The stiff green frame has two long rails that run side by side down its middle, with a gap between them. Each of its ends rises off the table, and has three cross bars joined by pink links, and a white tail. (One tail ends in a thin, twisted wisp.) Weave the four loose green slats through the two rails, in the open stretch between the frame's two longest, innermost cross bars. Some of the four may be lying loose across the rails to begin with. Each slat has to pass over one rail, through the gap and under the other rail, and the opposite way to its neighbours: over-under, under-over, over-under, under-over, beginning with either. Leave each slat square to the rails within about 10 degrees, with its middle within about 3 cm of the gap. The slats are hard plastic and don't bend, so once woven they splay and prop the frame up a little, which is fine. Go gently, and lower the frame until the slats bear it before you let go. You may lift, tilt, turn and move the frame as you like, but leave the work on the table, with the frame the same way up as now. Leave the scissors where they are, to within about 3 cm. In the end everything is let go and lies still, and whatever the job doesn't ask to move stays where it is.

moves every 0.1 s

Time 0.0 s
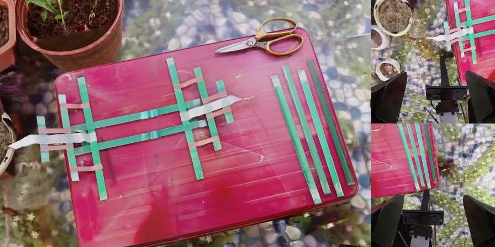C573 R590683315499588547600499504087 L414684314498588547600501502087

R494512503501499500500 L501508498501499496500
R488524506501498500500 L503517496503498491500
R477543512503495500482 L506531493506496483488
R469549519508494500482 L509535493511495477488
R466554525511494500466 L514542494517493469472
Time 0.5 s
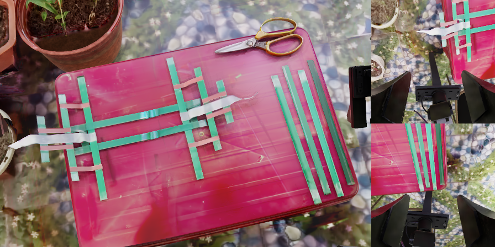C573 R582703315494592539599501511065 L413699308509589544598485510071

R467554532514495500476 L518547498521493464479
R468555537515496501470 L520551500523493461471
R468555538516496501483 L520550504525494460483
R467554539517496502489 L519546506526494460488
R467557540516495502500 L517544506527494461500
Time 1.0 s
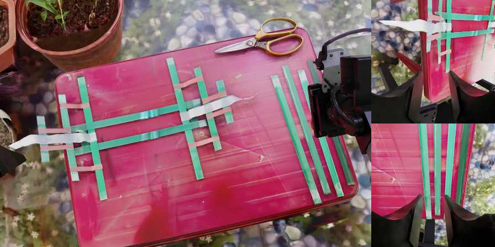C573 R570729320490590542598501521030 L417726301537573557579443522037

R472554537514496502500 L515534507526495466500
R477550534513497501500 L512529507524496470500
R484532529513498502500 L507515508522498478500
R489520526512499502500 L504507507519498483500
R494506521510500501500 L501496508516500491500
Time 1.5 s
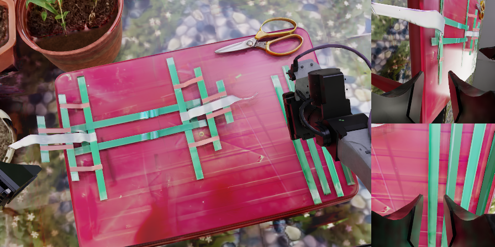C573 R563751327486586548596501526029 L421744299552545572548414518036

R495500516508500501500 L502491507513501495500
R496498511506500500500 L503489505510502497500
R497500506503500500500 L504490502508501497500
R497501504 L505492500506501496500
R498501503 L506492500505501496500
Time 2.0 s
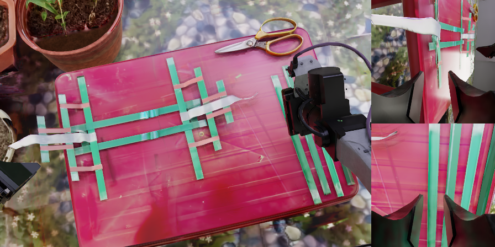C573 R562751330485584552596500527029 L421744301553539575547413512036

R498501502 L504493500504501497500
L503495500503501498500
L502497500
hold
hold
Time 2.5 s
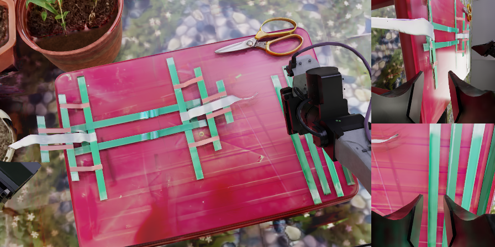C573 R562751330486584553596500526029 L422742301555535576545411508036

hold
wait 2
R500502500500501500500 L505506506
R499504501500502500500 L510511512
R499508501 L512512518
R499510501 L509509523499498502500
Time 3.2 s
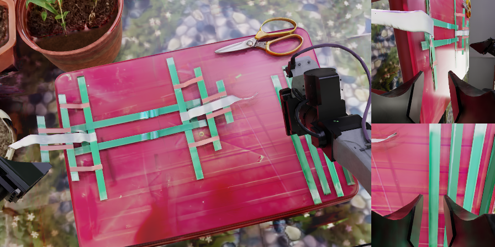C573 R562753330486584552597500525029 L427745302558534574544410507036

R500511501 L501507525499496503500
R500511503 L498506524499495503500
R500510504 L494505519499495503500
R499510504 L493504513498495502500
R500509504 L493503509498495502500
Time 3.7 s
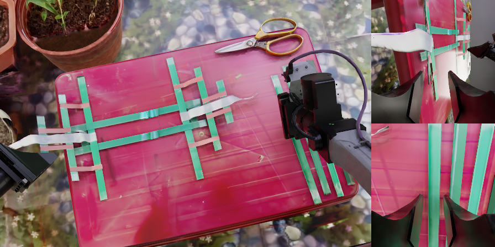C573 R562758329487584552597500525029 L429746307557534575545411506036

R500509504 L495504507497496502500
R500506504 L496505505497497502500
R500506500 L496505505497498502500
R501506497 L496504504498498501500
R501506496 L497502503
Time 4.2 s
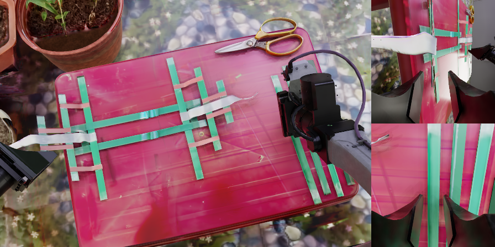C573 R562759331486582555597500525029 L428747308555536576545411510036

R501506495 L497500503
R501507495 L499499502
R501506495
R501506495
R501506494
